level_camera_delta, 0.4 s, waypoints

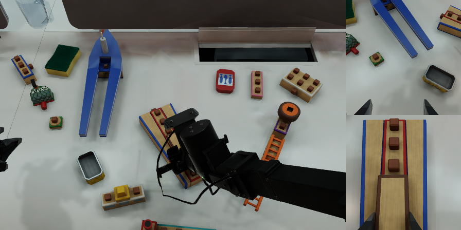R 20 664 367, -32 71 63, 89 -1 46, 31. L -321 531 319, 39 64 66, 86 -1 -50, 47. Camera 719, 0 82 57, 100 0 0

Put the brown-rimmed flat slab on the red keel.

R512525483490499494469 L500500500500500500501
